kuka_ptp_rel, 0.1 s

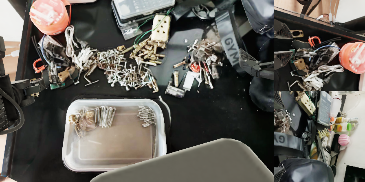R joints 25 -12 -32 -155 -4 72 41, 374 -330 157, 79 22 -58, 26 -97 -1, 108. L joints -7 45 -4 -123 129 66 87, 382 252 100, 42 -5 -90, -3 -100 5, 28. Camera 142 21 802, 24 -5 -97, -19 -98 0

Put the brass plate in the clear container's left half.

L: PTP_REL {A1 -3.51, A2 1.21, A3 -3.90, A4 3.14, A5 3.12, A6 -1.08, A7 1.49}
